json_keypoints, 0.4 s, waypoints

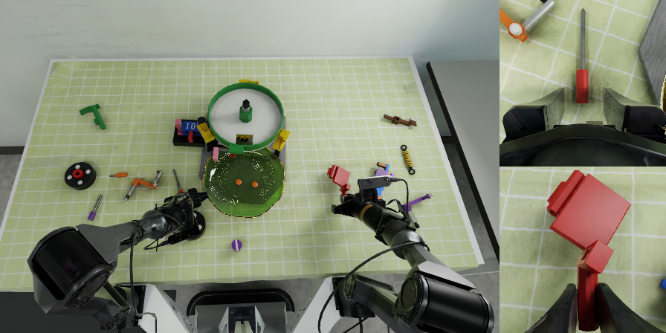R 254 -319 47, 58 8 -81, 10 -99 -3, 14. L 271 161 22, 44 15 -88, 34 -94 1, 40. Camera -3 1 868, 41 -4 -91, -4 -100 3
{"right": {"points": [184.2, -328.9, 144.4, 251.9, -301.8, 47.6, 255.3, -335.9, 46.5]}, "left": {"points": [217.5, 142.4, 127.8, 281.1, 132.7, 22.1, 260.7, 189.2, 21.7]}}

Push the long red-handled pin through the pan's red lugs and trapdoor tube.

{"right": {"points": [184.1, -327.4, 144.1, 253.1, -308.4, 47.3, 254.8, -328.3, 46.6]}, "left": {"points": [221.6, 144.1, 119.7, 285.4, 134.4, 14.1, 264.5, 191.1, 13.6]}}
